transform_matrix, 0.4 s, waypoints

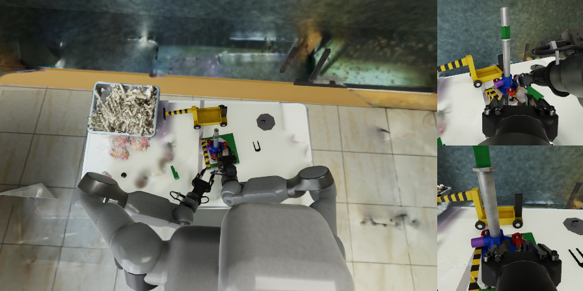R 494 21 93, 84 14 -53, 15 -99 -2, 31. L 360 83 145, 84 -33 -43, -37 -93 0, 37. Camera 70 47 1388, 32 0 -95, 5 -100 1
right matrix: 0.522 0.151 0.839 0.494 0.059 -0.988 0.141 0.021 0.851 -0.024 -0.525 0.093; gripper: 0.031
left matrix: 0.396 -0.367 0.841 0.360 -0.155 -0.930 -0.333 0.083 0.905 0.002 -0.425 0.145; gripper: 0.037

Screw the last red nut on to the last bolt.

right matrix: 0.516 0.146 0.844 0.496 0.058 -0.989 0.136 0.018 0.854 -0.022 -0.519 0.099; gripper: 0.030
left matrix: 0.392 -0.370 0.842 0.360 -0.157 -0.929 -0.335 0.083 0.907 -0.001 -0.422 0.145
